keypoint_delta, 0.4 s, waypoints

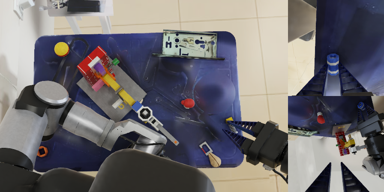R 221 937 92, -73 53 44, -61 -20 -77, 24. L 17 1151 22, 0 100 0, -22 0 97, 24. Camera 1166, 0 98 18, 100 0 0

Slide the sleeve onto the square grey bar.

R500500499502500504496498498 L499494500507500477497500523
